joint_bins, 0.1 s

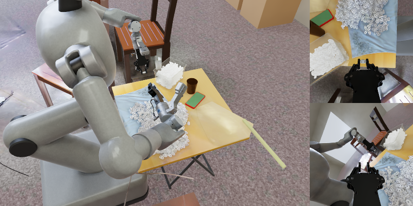R joints 19 54 -61 -92 79 12 54, 291 -36 232, 3 100 -2, 63 -4 -78, 22. L joints -24 66 52 -96 -11 11 -58, 331 238 108, 3 -49 -87, -100 -2 -2, 21. Camera 1 -889 1052, 23 66 -72, 94 -33 0

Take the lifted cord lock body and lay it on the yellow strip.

136 136 129 125 114 126 135 83 123 116 136 129 153 150 122 66
